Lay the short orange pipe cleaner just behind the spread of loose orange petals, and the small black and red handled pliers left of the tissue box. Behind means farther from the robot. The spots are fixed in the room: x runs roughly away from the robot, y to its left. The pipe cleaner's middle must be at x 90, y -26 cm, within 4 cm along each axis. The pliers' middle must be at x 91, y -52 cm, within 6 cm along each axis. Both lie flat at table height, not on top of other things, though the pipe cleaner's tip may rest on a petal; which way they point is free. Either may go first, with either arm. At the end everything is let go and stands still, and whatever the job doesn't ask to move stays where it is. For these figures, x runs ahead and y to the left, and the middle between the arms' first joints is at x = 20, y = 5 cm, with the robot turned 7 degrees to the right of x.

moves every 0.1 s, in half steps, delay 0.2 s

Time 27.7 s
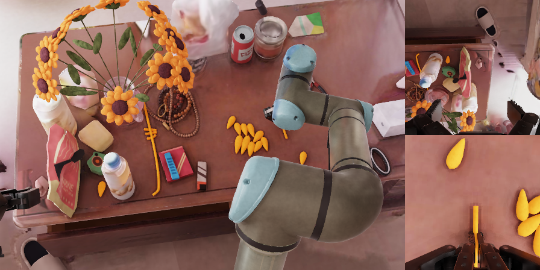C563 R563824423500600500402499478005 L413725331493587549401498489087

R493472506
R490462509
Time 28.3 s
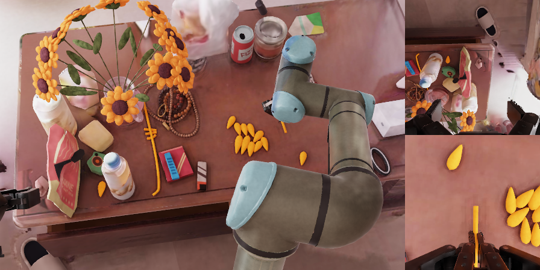C563 R561817424500600500402499478005 L413725331493587549401498489087

R500494502
R500494502
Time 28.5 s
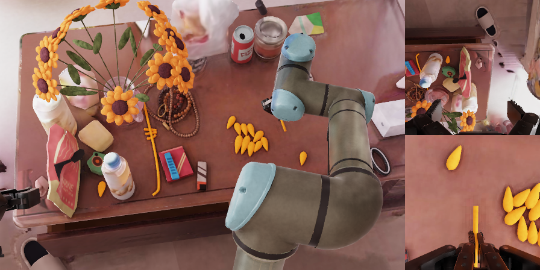C563 R561817424500600500402499478005 L413725331493587549401498489087

R500496502
R500496502
R500496502
R500496500
R500496500
R500496500
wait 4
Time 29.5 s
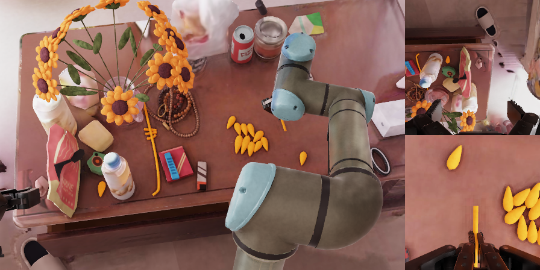C563 R561816424500600500402500478005 L413725331493587549401498489087

hold
R467502524500492500496
R386510572500476500496
R308522607500462500496
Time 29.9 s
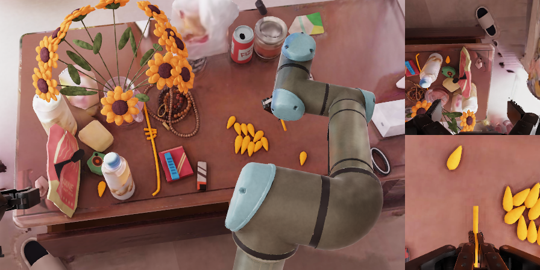C563 R560816425500600500403500478005 L413725331493587549401498489087

R316526589500464498496
R399518542500480498496
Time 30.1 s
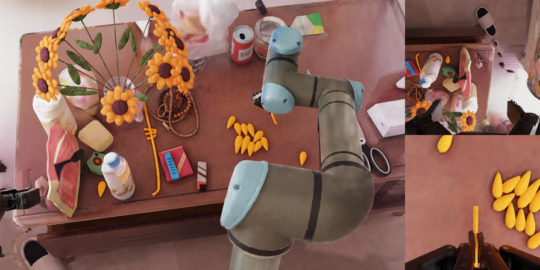C563 R544817435500600500406500466005 L413725331493587549401498489087

R473508508500494500496
R502504500
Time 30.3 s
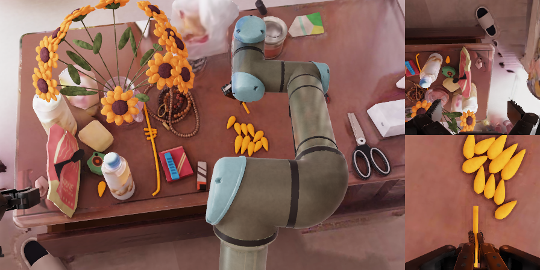C563 R531819440500600500409500458005 L413725331493587549401498489087

R502504500
hold
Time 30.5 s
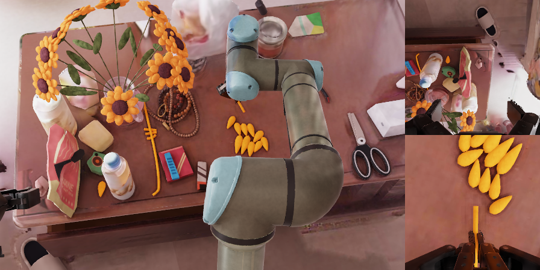C563 R531819440500600500409500458005 L413725331493587549401498489087

hold
hold
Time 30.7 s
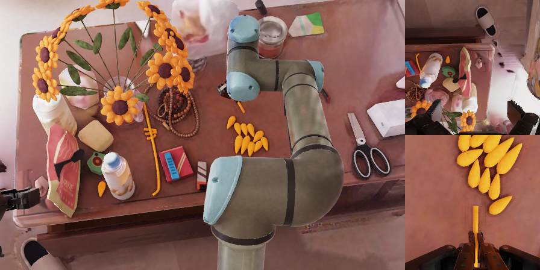C563 R531819440500600500409500458005 L413725331493587549401498489087

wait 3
R500512500
R500522500
R500520500
R500520500
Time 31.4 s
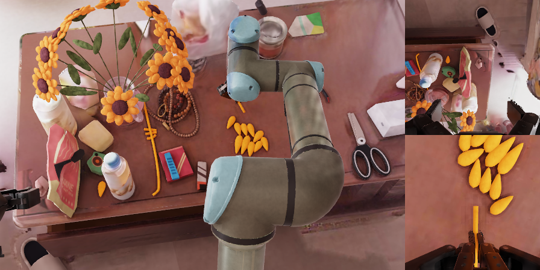C563 R531821440500600501409500458005 L413725331493587549401498489087

R500522500
R500522500
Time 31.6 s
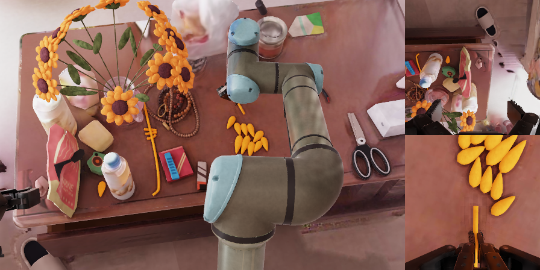C563 R531822440500600501409500458005 L413725331493587549401498489087

R500516500
R500512500
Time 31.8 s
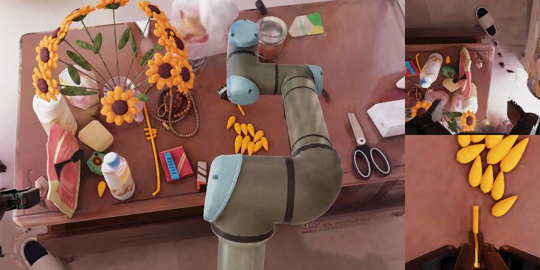C563 R531824440500600501409500458005 L413725331493587549401498489087

R500510498498500499518
R500508498498500500518
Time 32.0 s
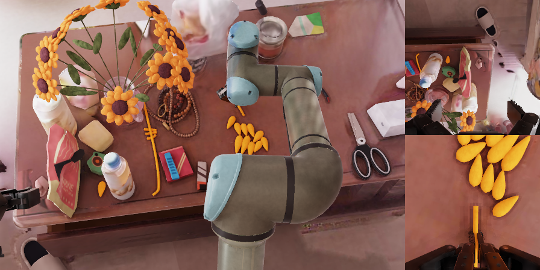C563 R531825440500600501409500458005 L413725331493587549401498489087

R500504500498500500518
R498502500500500500507
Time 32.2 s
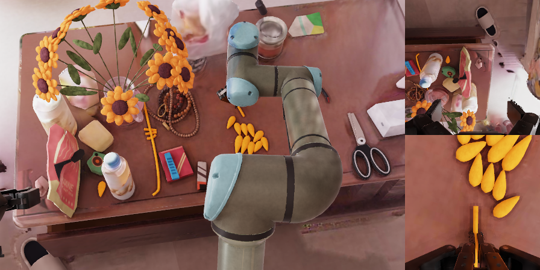C563 R531826440500600500409500458019 L413725331493587549401498489087

R500490500500500500507
R500478498500500500507
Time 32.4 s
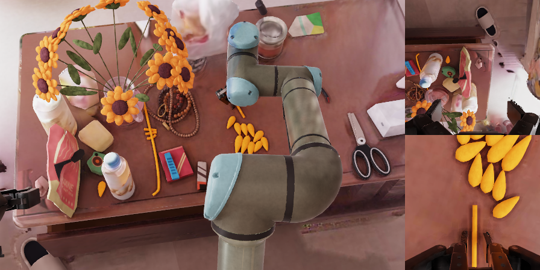C563 R531826440500600500409500458022 L413725331493587549401498489087

R500478498500500500507
R500476498502500500515
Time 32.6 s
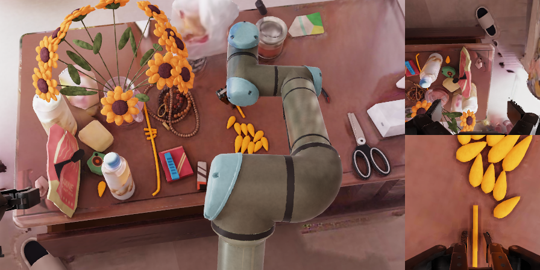C563 R531824440500600500409499458029 L413725331493587549401498489087

R499474496500500500515
R498468490500500500530
